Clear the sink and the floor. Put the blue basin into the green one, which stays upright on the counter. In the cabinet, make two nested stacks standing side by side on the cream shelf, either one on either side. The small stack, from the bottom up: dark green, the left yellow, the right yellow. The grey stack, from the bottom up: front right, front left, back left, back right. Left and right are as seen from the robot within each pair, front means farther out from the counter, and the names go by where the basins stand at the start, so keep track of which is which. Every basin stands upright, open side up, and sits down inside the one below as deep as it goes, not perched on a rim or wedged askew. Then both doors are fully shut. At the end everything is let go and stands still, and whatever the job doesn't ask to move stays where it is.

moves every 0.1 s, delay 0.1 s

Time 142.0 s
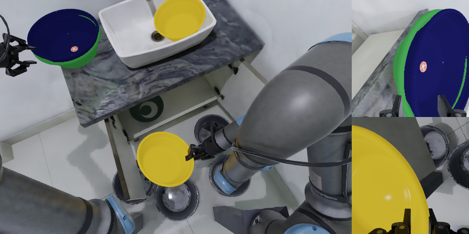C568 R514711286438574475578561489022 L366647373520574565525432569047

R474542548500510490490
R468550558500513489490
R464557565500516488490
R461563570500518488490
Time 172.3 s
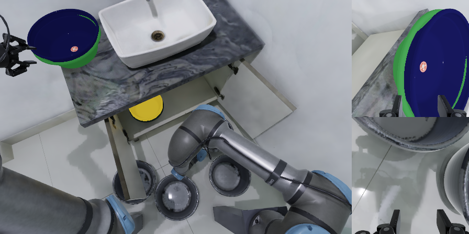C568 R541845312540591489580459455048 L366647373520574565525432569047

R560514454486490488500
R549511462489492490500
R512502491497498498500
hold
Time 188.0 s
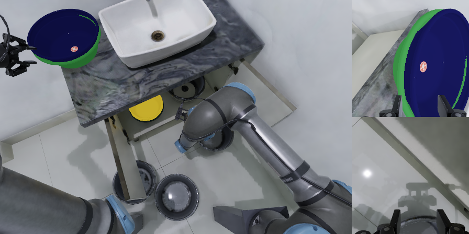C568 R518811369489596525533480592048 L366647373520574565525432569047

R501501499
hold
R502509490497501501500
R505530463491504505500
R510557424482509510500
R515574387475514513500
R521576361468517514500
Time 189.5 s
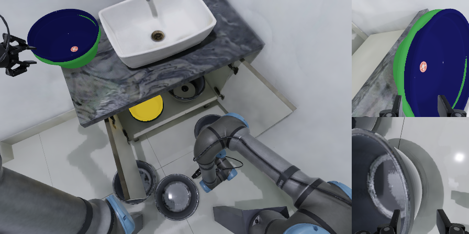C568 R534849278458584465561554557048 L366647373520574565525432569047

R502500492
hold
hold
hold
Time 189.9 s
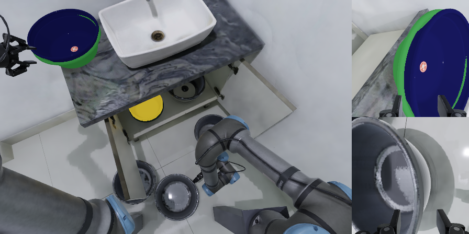C568 R535850273456582463562557553048 L366647373520574565525432569047

R497504498500500500490
R494508497500500500490
R491511496500500500491
R491511496
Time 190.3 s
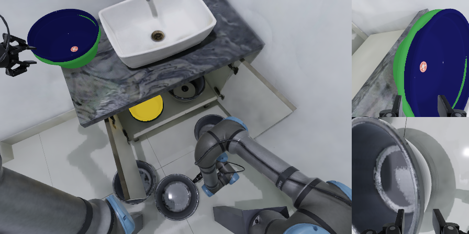C568 R534851273456582463562557553038 L366647373520574565525432569047

R491511496
R491510497
R491510497
R491510496
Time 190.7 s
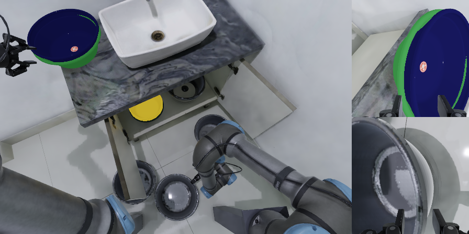C568 R531855271456582463562557553038 L366647373520574565525432569047

R492512495
R493512495
R493513494
R493512494
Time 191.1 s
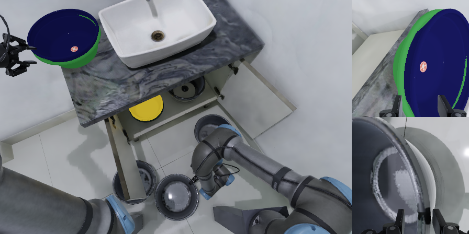C568 R528860270456582463562557553038 L366647373520574565525432569047

R496508496
R496507497
R496507497
R495509496
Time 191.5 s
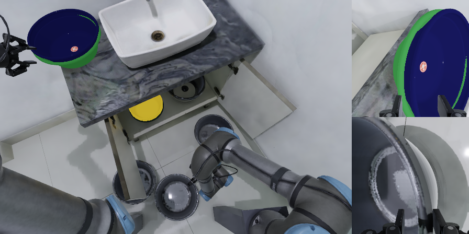C568 R527862268456582463562557553038 L366647373520574565525432569047

R498505498500500500462
R499502499500500500462
R500500500500500500463
R500500500500500500477
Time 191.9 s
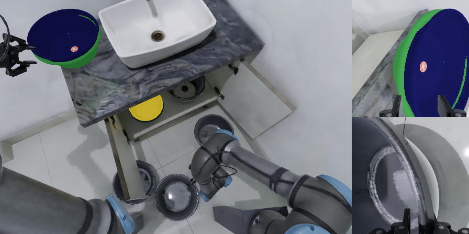C568 R525864267456582463562557553019 L366647373520574565525432569047

R500500500500500500485
R500500500500500500485
R500500500500500500485
hold
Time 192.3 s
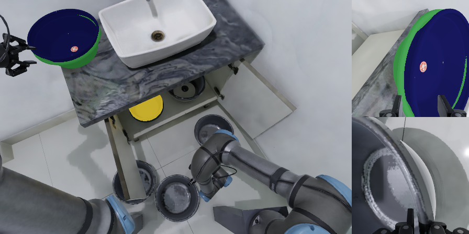C568 R525864267456582463562557553015 L366647373520574565525432569047

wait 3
R502494499
R503489498
R504485499
R503485500
R504485500
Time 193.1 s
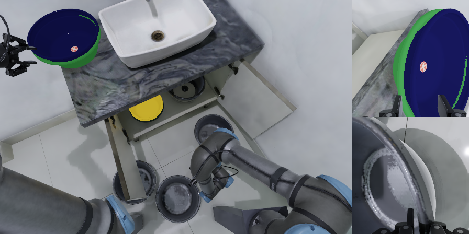C568 R527861266456582463562557553015 L366647373520574565525432569047

R503485500
R501490501
R499495501
R498499502
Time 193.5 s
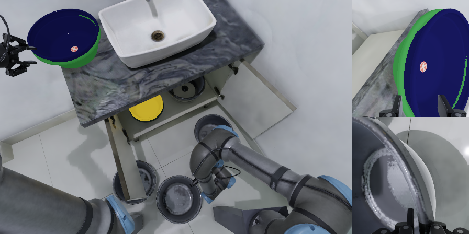C568 R529857266456582463562557553015 L366647373520574565525432569047

R499500502
hold
R499500502
R499499501
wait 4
R506490511500506498490
R522468536501521495490
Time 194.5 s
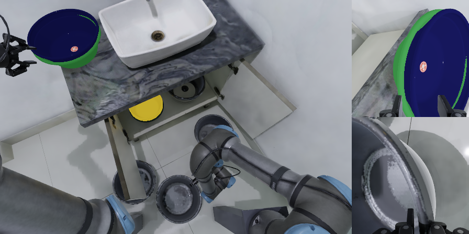C568 R528856266456582463563557553015 L366647373520574565525432569047

R540447556501535492490
R541450551501533493490
R523473526500517496490
R506493507500504499490
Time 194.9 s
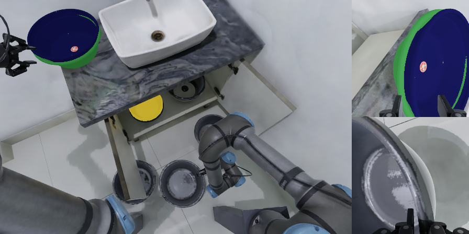C568 R540841282453586480581551528015 L366647373520574565525432569047

hold
hold
hold
R495493515501504501490
R484473554503513505490
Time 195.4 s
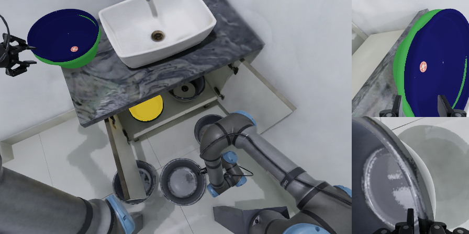C568 R541840284453586481582551526015 L366647373520574565525432569047

R476442608505525510490
R480409653506534515490
R490432609504524510490
R505416615505525512490
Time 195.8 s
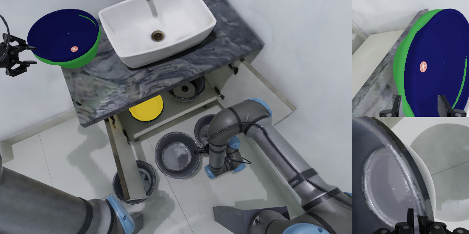C568 R534818322440580503580560504015 L366647373520574565525432569047

R523395623506528514490
R522407608505524512490
R531412587504520511490
R535418572504517510490
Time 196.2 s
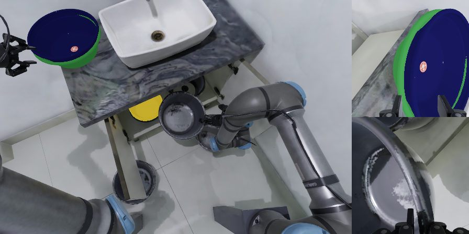C568 R540785361433569527568572486015 L366647373520574565525432569047

R532427563504515509490
R518461531502507505490
R506488509500502502490
R505490508
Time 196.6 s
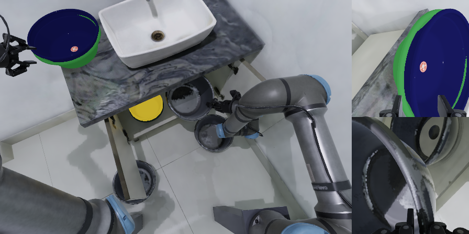C568 R549764380432562539558578479015 L366647373520574565525432569047

hold
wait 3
R498504509499503499490
R494513532496508498490
R488523560492515496490
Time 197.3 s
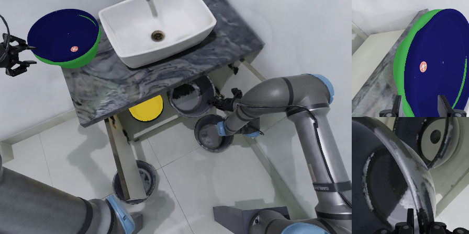C568 R549763383433562541558578477015 L366647373520574565525432569047

R483528578489521495490
R479524580489523495490
R480517569492521496490
R486510545495515497490
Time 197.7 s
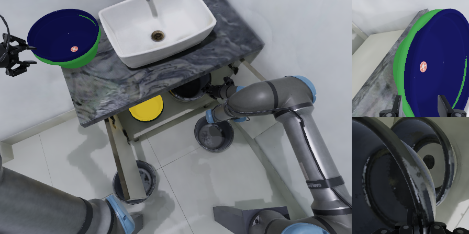C568 R543771411448570548553571454015 L366647373520574565525432569047

R494506519498507499490
R499504503
R500503498
R501503499
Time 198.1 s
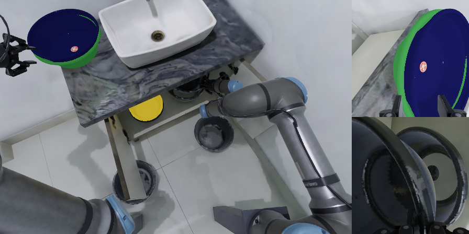C568 R540772419454573551550569447015 L366647373520574565525432569047

R501503499
R501502499
hold
hold
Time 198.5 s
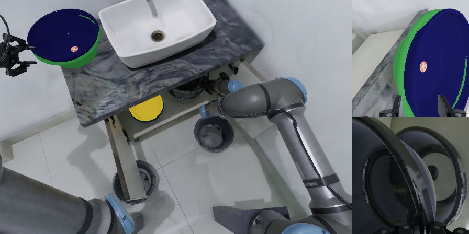C568 R540773419454573551550569447015 L366647373520574565525432569047

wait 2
R500506501499501499490
R500511502498501498490
R499516502497501498490
R498515501497500498490
R499515501497501499490
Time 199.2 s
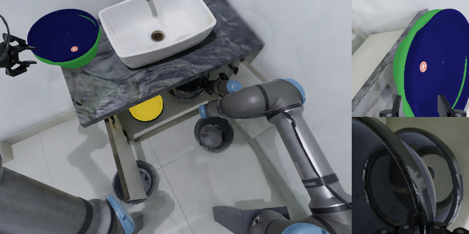C568 R540777419456575550550566445015 L366647373520574565525432569047

R499515501497501498490
R499516502497501498490
R498516501497500498490
R498515502497500499490
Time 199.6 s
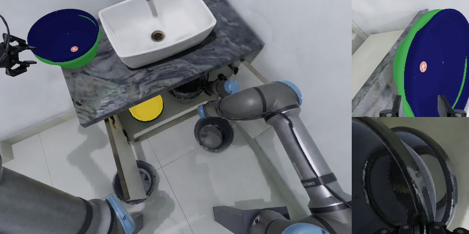C568 R540781420458577548551563442015 L366647373520574565525432569047

R498515501497501499490
R498515502497501498490
R499515501497501498490
R499515501497500498490
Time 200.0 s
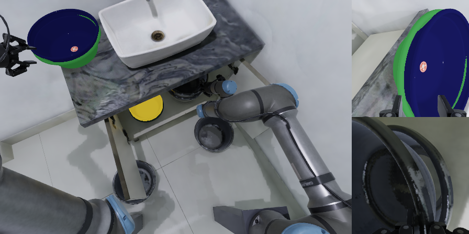C568 R540787421460580545551560439015 L366647373520574565525432569047

R499515501497501498490
R498516501497501498490
R498515502497501498490
R498515501496500499490
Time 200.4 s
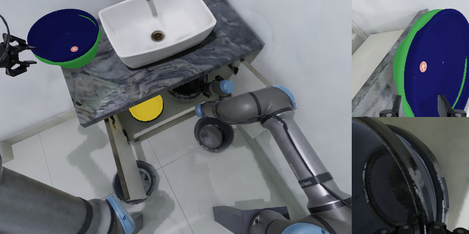C568 R540793421463583542552556436015 L366647373520574565525432569047

R498515501496500499490
R499513500
R499510501499501499490
R500504500499501499517
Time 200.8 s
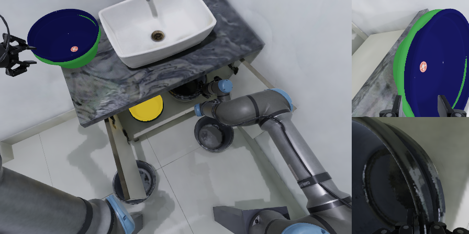C568 R540798422464585539553553434015 L366647373520574565525432569047

R500500499499500499517
R500497498500500500517
R500493500501500500509
R501492500500500500508
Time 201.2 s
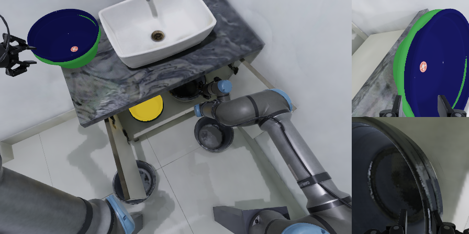C568 R540799421465585539553552433032 L366647373520574565525432569047

R501491499500499500508
R501492499500499500508
R501492499
R503489498500500500508
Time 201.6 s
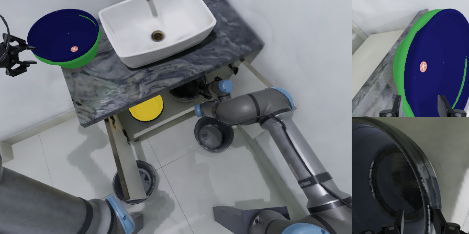C568 R541797420465585538553552433040 L366647373520574565525432569047

R504486497500500500508
R505485496500500500508
R504485496
R505485496
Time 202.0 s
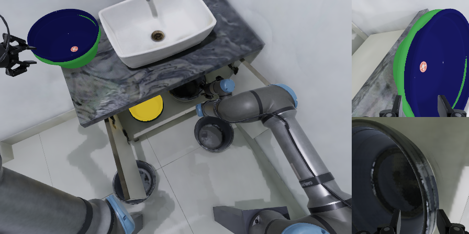C568 R542793419465585538553552433048 L366647373520574565525432569047

R504484496
R504484496
R504484495
R503489498
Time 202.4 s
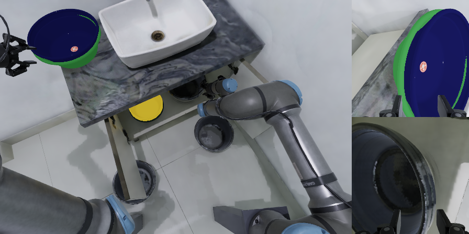C568 R544788416465585538553552433048 L366647373520574565525432569047

R501494500
R499498502
R499498501
R499498501
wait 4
R466520470499490501500
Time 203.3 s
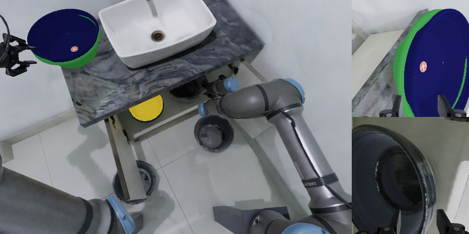C568 R545786416465585538553552433048 L366647373520574565525432569047

R402560397497469502500
R411556403497472502500
R404565363496465503500
R433548381496471503500
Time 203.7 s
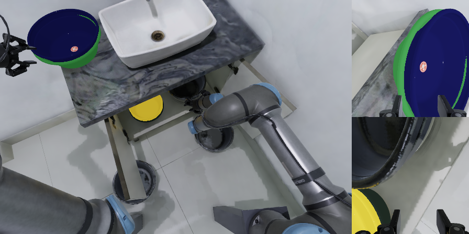C568 R518801388453585524569552450048 L366647373520574565525432569047

R445540400497475502500
R489511473499493500500
R502503499
R502503499
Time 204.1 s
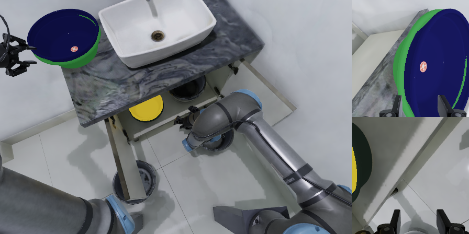C568 R503812361447585510578552466048 L366647373520574565525432569047

R501502499
R501502499
R501502499
hold
hold
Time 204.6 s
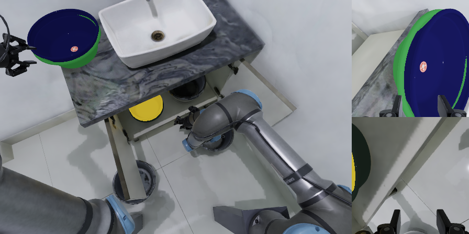C568 R503812361448585510578552466048 L366647373520574565525432569047

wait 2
R486509488500495501500
R454531453502482501500
R418559404505465502500
R438547422504473501500
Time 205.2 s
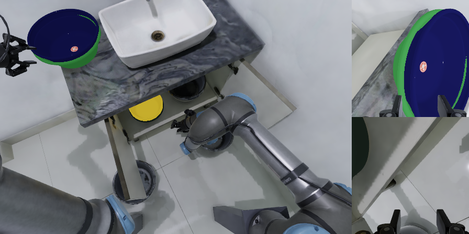C568 R493819350446584504582553478048 L366647373520574565525432569047

R440554402504468502500
R447559382504463503500
R454550395504468503500
R477539414503475503500
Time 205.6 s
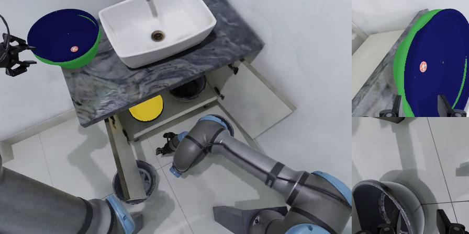C568 R470841311446583484581556518048 L366647373520574565525432569047

R488526440502483503500
R490521451502485502500
R498504489500496501500
hold
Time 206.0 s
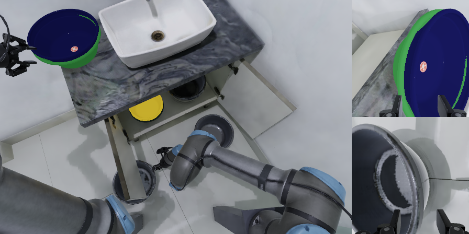C568 R465850291448582476574557535048 L366647373520574565525432569047

R498499501
hold
hold
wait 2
R497504498500500500490
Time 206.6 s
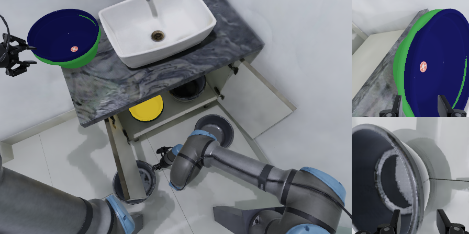C568 R465850291448582475574558535048 L366647373520574565525432569047

R494508497500500500490
R492511495500500499491
R493512495
R493512495
